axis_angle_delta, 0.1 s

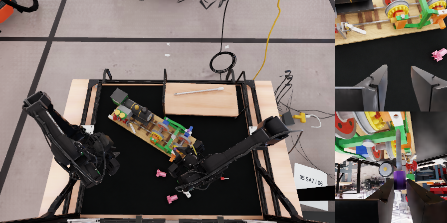R -87 -22 168, 60 58 -56, -69 72 1, 12. L -103 231 216, 35 -50 -79, -72 -69 11, 24. Camera -297 6 1043, 41 1 -91, 1 -100 -1

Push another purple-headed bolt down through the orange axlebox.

right position: 0.0 0.0 -0.3; rotation: -0.86 -0.50 -0.08 0.1; gripper: 0.0
left position: 0.0 0.0 0.0; rotation: 0.10 0.90 0.42 0.1; gripper: 2.3
